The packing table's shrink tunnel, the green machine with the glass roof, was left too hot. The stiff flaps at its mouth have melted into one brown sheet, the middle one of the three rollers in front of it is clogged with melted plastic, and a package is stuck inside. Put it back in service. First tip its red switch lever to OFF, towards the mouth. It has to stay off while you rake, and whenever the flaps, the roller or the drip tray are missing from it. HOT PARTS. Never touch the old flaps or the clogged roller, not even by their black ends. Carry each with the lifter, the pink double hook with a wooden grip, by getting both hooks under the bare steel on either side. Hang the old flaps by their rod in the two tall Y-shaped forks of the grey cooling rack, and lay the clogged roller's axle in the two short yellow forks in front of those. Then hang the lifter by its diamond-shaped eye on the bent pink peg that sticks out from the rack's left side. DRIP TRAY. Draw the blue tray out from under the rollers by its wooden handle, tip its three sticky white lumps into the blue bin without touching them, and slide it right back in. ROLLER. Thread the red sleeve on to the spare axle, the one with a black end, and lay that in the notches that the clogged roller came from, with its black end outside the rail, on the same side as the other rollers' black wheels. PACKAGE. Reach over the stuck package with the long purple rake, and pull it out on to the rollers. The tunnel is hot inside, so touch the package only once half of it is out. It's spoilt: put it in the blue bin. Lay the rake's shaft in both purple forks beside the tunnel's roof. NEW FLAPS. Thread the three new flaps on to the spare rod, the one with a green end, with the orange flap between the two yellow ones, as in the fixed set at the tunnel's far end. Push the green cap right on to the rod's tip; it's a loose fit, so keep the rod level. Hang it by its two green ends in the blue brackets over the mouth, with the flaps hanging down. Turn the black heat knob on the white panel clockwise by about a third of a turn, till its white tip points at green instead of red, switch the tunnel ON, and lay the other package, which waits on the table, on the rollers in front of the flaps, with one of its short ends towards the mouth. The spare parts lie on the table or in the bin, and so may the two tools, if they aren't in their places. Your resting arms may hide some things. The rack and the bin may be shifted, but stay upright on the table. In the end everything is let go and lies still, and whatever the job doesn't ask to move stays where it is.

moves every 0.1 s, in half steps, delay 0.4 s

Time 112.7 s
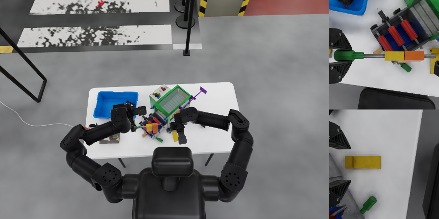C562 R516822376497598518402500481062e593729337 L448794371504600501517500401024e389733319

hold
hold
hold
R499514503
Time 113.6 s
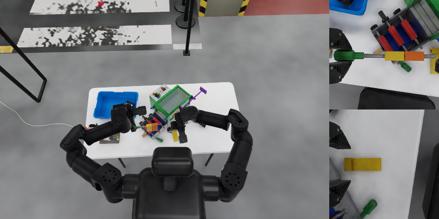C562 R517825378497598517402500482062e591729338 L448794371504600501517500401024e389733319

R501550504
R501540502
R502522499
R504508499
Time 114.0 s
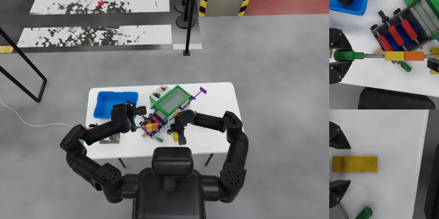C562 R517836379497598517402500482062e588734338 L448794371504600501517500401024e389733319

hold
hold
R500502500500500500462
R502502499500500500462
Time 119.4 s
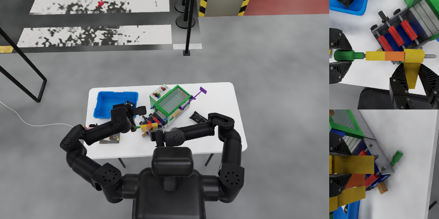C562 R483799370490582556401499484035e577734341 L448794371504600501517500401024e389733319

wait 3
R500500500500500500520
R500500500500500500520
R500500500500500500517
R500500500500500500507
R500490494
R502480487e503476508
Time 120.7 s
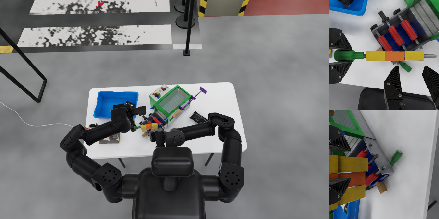C562 R483798369490582556401499484054e578733341 L448794371504600501517500401024e389733319

R547548482496456495500
R553572482496442495500
R556594498497438491496
R544600511497434491500
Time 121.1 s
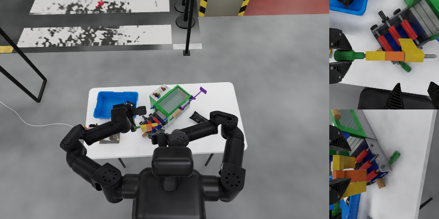C562 R485792362485582555403498476054e582728341 L448794371504600501517500401024e389733319

R530594526497442491495
R521588533497450491500
R509562527498466494500
R508540518499480496500
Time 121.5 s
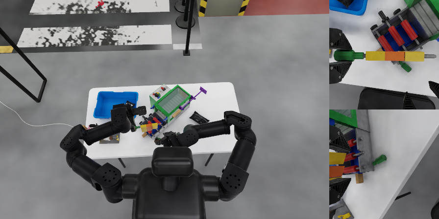C562 R492807358465584541423499436053e594723338 L448794371504600501517500401024e389733319

R503518508499490498500
R504506505
hold
hold
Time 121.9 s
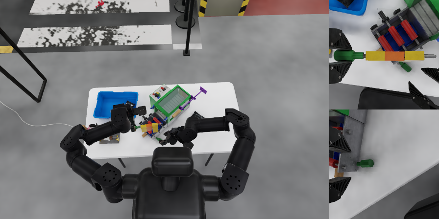C562 R494821363457586527447500415049e593721339 L448794371504600501517500401024e389733319

hold
hold
hold
R499514503
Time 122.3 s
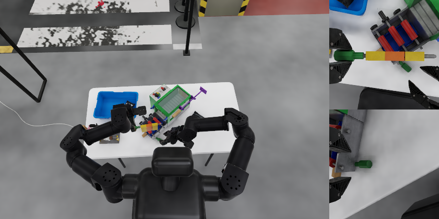C562 R495823363457587525449500414049e592721339 L448794371504600501517500401024e389733319

R495526504
R489556506
R484576508
R483576506
R482564504
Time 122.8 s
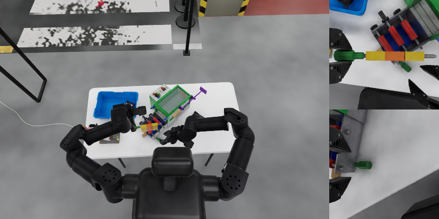C562 R494824364457587526449501414049e591722339 L448794371504600501517500401024e389733319

R483546506
R487536504
R492520503
R497510499
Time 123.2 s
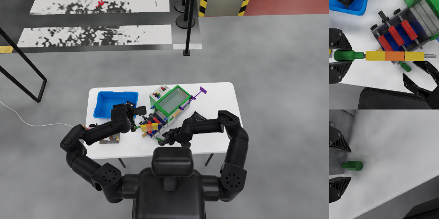C562 R491837366457587526449500414049e585729340 L448794371504600501517500401024e389733319

hold
hold
hold
R500500500500500500461
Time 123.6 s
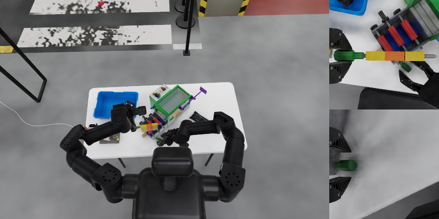C562 R489842367457587525449500414049e581732340 L448794371504600501517500401024e389733319

R500500500500500500461
R500500500500500500470
R500500500500500500488
R500500500500500500489
R500500500500500500489
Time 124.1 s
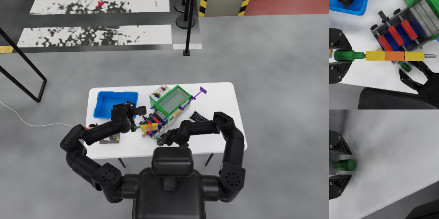C562 R489843367457587525449500414031e581733340 L448794371504600501517500401024e389733319

R508488497
R513478494
R528450491502498499490
R539430489
R556412505516480499490
R568404515530464496490
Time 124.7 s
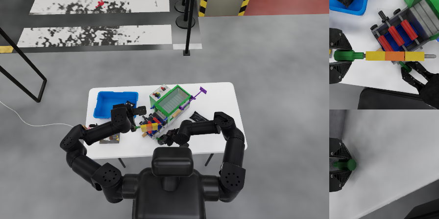C562 R490842367457587525449500414022e583731340 L448794371504600501517500401024e389733319

R580398524538454494490
R581394528542448494490e598426446
R561388545544446494490e583432445
R537384555544446494490
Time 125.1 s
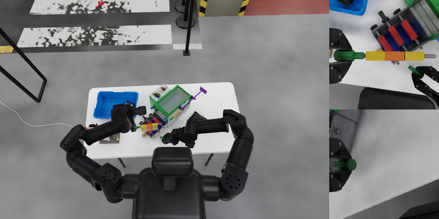C562 R499828366455585527459507409022e594722338 L448794371504600501517500401024e389733319

R496400558537458496490
R474426549526470496490
R461460530514484498490
R466482518506496500490
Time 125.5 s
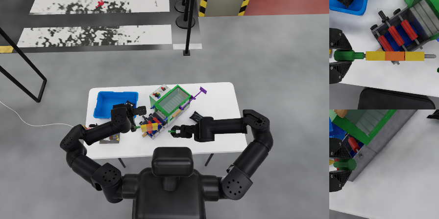C562 R512808372447578533496536407022e609708330 L448794371504600501517500401024e389733319

R480496504
R492498503
hold
hold
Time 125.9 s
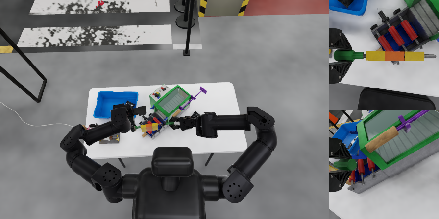C562 R507795380443574534514550414022e610701329 L448794371504600501517500401024e389733319

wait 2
R489498499
R478500499501502497490
R472498497
R473498496
R478498497
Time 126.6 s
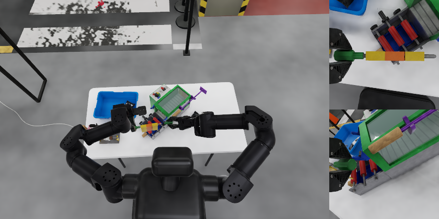C562 R506795381442574534514550415022e608701330 L448794371504600501517500401024e389733319

R478500497
R471498495
R469498496
R469498496
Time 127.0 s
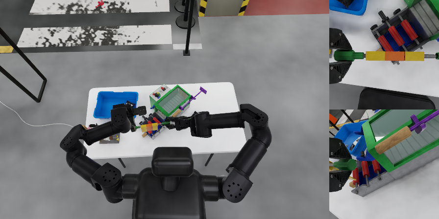C562 R501795380444575535513551415022e603701334 L448794371504600501517500401024e389733319

R473500496
R484500497
R493498498
hold
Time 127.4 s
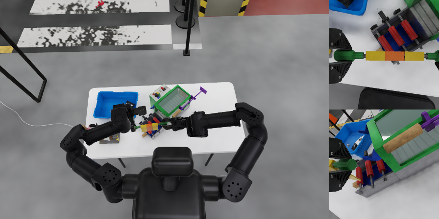C562 R495795379444575535513550415022e599701336 L448794371504600501517500401024e389733319

hold
hold
hold
hold
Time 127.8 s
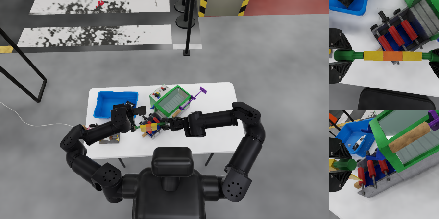C562 R493795379444575535513550415022e597701337 L448794371504600501517500401024e389733319

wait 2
R497498499500498500520
R498498501500498500520
R501500502500500500516
R507504502499502498506
R514494498 Le497480505
R518482492 Le497478505
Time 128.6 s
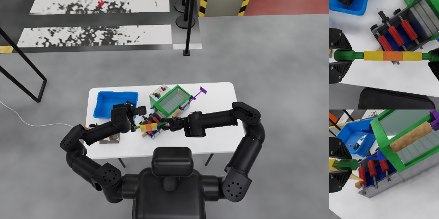C562 R492794379443575535514551415029e597701337 L448794371504600501517500401024e389733319

R535460480 L498494513507504502490
R551444470 L503500516508510499490
R575450467501502502500 L508502523514518498490
R594468465499504503500 L508502531518522498490
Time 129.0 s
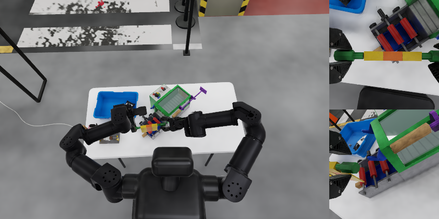C562 R493794379444575535514550415040e597701337 L449795370504600500516499401024e389732319

R582496479485520505500 L510504530518524498490
R561508499474536511500 L511502532518524498490
R546516517467550515509 L511502532520524496490
R542524526461558517509 L511502534519524494490
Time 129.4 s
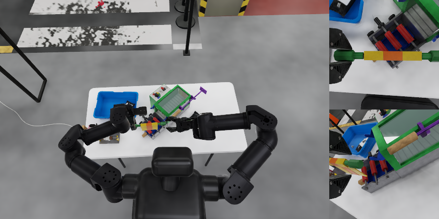C562 R505784373443574535513550415040e609696328 L449794375504600509507509401024e388731318

R537528528459560518512e509538497 L511502532518524492490
R539528529459562518507e509538495 L513502534518524492490
R538530525458562520509 L513502534518522490490
R540530527460562520506 L515500533518522490490
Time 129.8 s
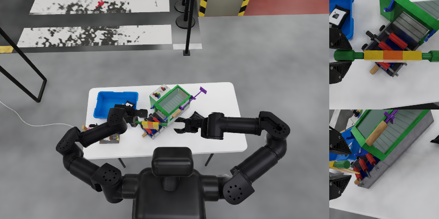C562 R517786372447577535484532407044e618699320 L451794382508597522488523403024e385732314

R541530529461564517509 L513500534517522488490
R540530527463564516506 L516498535516524486490
R540530527464564518509 L514498535516522484490
R542532526463566516506 L516496537518522484490
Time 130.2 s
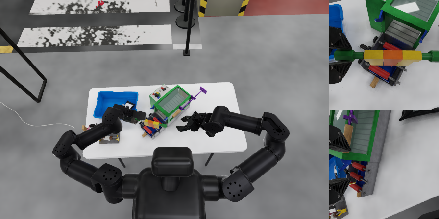C562 R524791377452580534442500418055e620705320 L453794389516593533472536411024e383732310

R544534523465566516509 L516496537515522482490
R543534522465566516507e513538481 L516494537515520480490
R544536519465566516509e513538481 L518492541514520479490
R539532523468566517506 L520490540514522479490
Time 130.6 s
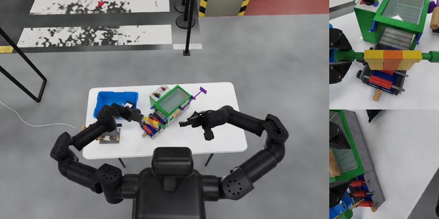C562 R531796382457584534414473456064e622709318 L455795396528587540459549423024e381731308

R539532521470566516509 L523490545516520480490
R540532520472568516507 L529488549516518480490
R540534518472568516509 L537488547511512484490
R537532515472568516506 L538486546509504489490
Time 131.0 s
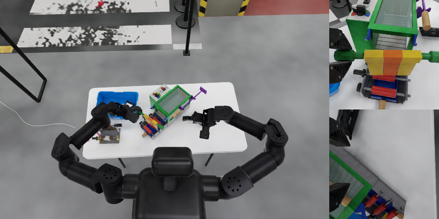C562 R538801387462587532409459502072e623714315 L456796402541581542451559435024e382732308

R535530516472568516509 L540482537506500492490
R533530517473568515506 L537482530504500492490
R532530519475568514509e492530503 L528480520503498491490
R529528518477568514506e489534506 L518478511503498491490
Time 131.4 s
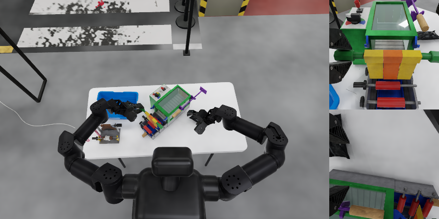C562 R547807393468589531433455558082e625719313 L460798410552574543447568449024e387735314

R529528518478568516509 L515478508503498491490
R530528520479568513507 L516478505501500489490
R535528524479570513509 L516478505501500489490
R533526525481570513506 L516478505501498489490
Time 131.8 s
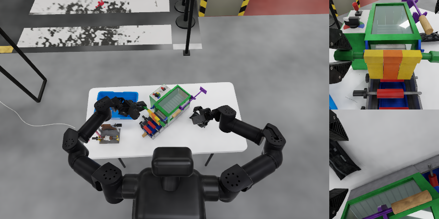C562 R555813397474592529476464590091e623723313 L464798414552573544446568451024e390737318

R533524523483566512508 L510484505502498493490
R525522519485558511505 L507492502
R520516515488540508505 L503494501
R514510510493524504500 L503496501
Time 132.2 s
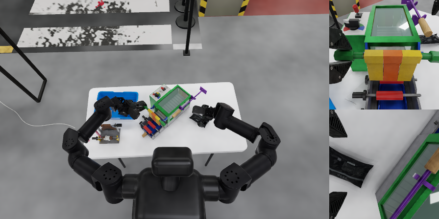C562 R562819401479594527527479594101e619728317 L464797415553572545447569451024e390736318

R506506504496512501500e490518501
R502504499e496514499
R497504499
hold
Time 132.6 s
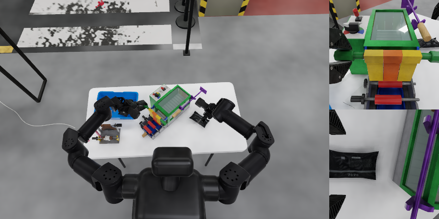C562 R567822405482595525559490580107e615733320 L465796415555571545449571451024e390736318

hold
hold
hold
L506502506
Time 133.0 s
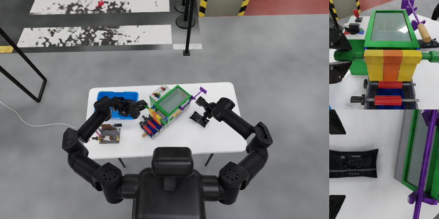C562 R567822405482595525562492578108e613734321 L465796415555570545449571451024e390736318

L515502512
L521502520
L521504525
L518512523
L515520518498500501490
L508524510
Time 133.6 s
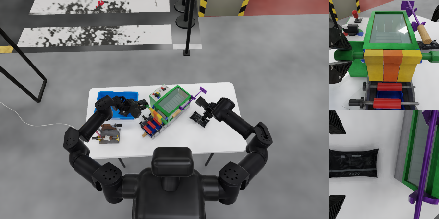C562 R567823405482595525562492578108e613734321 L468796417555570545450571451024e391737320

L502526506
L499526503
L501526497
L499516498498500501515
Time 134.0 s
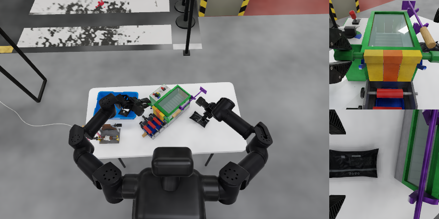C562 R567823405482595525562492578108e613734321 L472798421555570545450571451024e396738324

L499508498498500501515
L499504498500500500513
L499504496500500500506
L497504497
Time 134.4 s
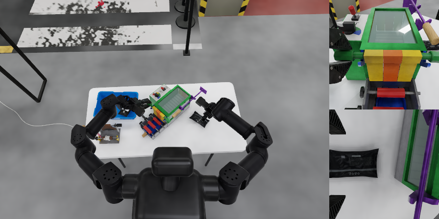C562 R567823405482595525562492578108e613734321 L472802422555570545450571451024e397739324

L497506499
L497504499
L499504498
hold
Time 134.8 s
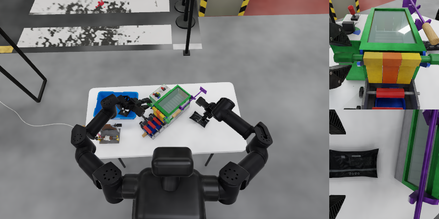C562 R567823405482595525562492578108e613734321 L472802422556570545450571451037e397739324

hold
hold
hold
L492490494
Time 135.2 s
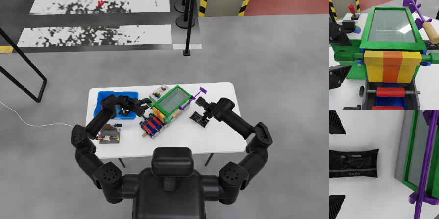C562 R567823405482595525562492578108e613734321 L472802421555570545450571450038e397739324

L485482488
L472454478
L462432468
L467414477502498506500
L479408486504498511500
L514430510506496530500
L532460534507492546500
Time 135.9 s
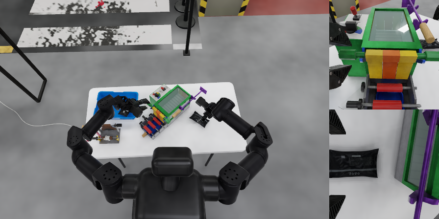C562 R567823405482595525562492578108e613734321 L468797417555571544450570450038e393737321

L567474543507494559500
L565482550506490570500
L571482555506490570500e652484602
L565484556506488570500e672476588
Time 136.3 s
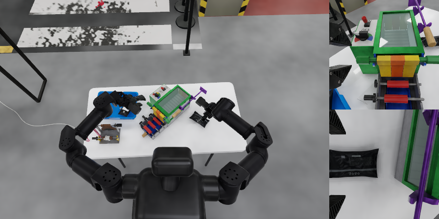C562 R567823405482595525562492578108e613734321 L464784417540578547441562448038e392731321

L556490553506488563500
L547488548507490559500
L522492535506490542500
L514492523502494527500
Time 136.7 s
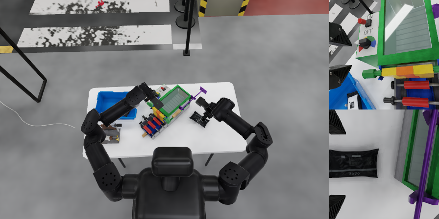C562 R567823405482595525562492578108e613734321 L476781427495585552421529445038e416728339

L496496514502494512500
L498494507
L495496504
L497498503
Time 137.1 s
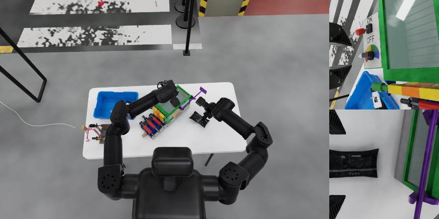C562 R567823405482595525562492578108e613734321 L486780434465577554419504442038e444723347

hold
hold
hold
hold
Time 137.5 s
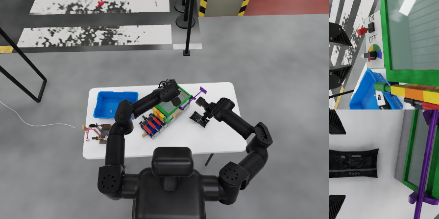C562 R567823405482595525562492578108e613734321 L485780436460575553420500440038e449723347

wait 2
L499510503
L497520505
L492544509
L489562512
L487562506
L491554503
L496542499
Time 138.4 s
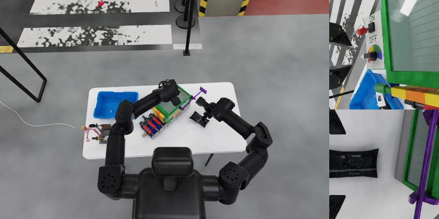C562 R567823405482595525562492578108e613734321 L485782437460574554420501440038e450724347

L497534497
L499520498500500500462
L499508498500500500462
L499504498498500501471
